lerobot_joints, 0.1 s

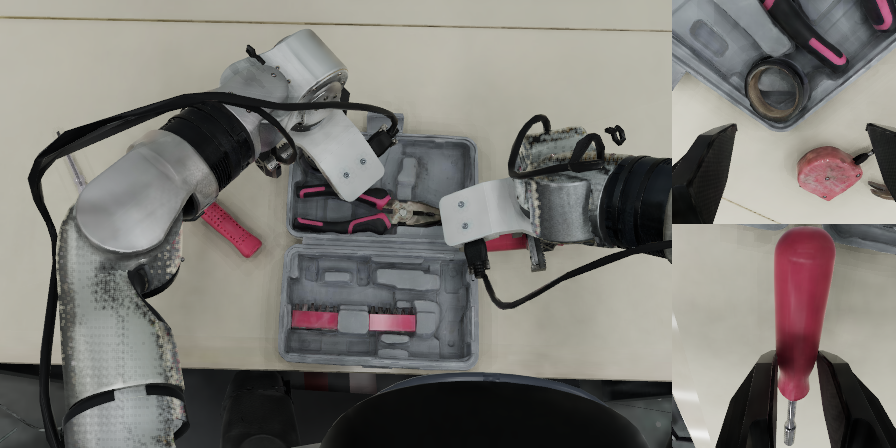R joints -106 -41 120 -4 46 47 43, 268 -138 65, -2 -19 -98, 98 18 -5, 19. L joints -82 31 -83 40 8 -9 -70, 343 100 61, 8 3 -100, -71 70 -3, 72. Camera 76 46 728, 27 2 -96, 7 -100 0
{"right_j1.pos": -105.7, "right_j2.pos": -40.8, "right_j3.pos": 119.7, "right_j4.pos": -4.5, "right_j5.pos": 45.8, "right_j6.pos": 47.0, "right_j7.pos": 42.8, "right_grip.pos": 24, "left_j1.pos": -81.8, "left_j2.pos": 31.4, "left_j3.pos": -82.8, "left_j4.pos": 39.7, "left_j5.pos": 8.0, "left_j6.pos": -8.8, "left_j7.pos": -69.9, "left_grip.pos": 89}

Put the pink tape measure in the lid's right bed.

{"right_j1.pos": -105.3, "right_j2.pos": -35.1, "right_j3.pos": 113.3, "right_j4.pos": -7.6, "right_j5.pos": 54.8, "right_j6.pos": 57.5, "right_j7.pos": 37.6, "right_grip.pos": 0, "left_j1.pos": -81.8, "left_j2.pos": 34.0, "left_j3.pos": -85.3, "left_j4.pos": 39.5, "left_j5.pos": 12.8, "left_j6.pos": -14.4, "left_j7.pos": -66.2, "left_grip.pos": 90}
